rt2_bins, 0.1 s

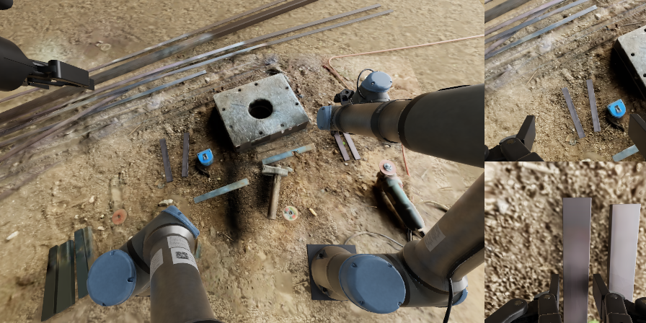R 545 -414 18, 0 -1 -100, 23 -97 1, 33. L 371 349 497, 49 0 -87, -1 -100 -1, 87. Camera 77 -7 820, 37 1 -93, 2 -100 -1

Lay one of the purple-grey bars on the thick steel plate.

0 128 128 128 128 128 128 158 128 128 128 128 128 128 1
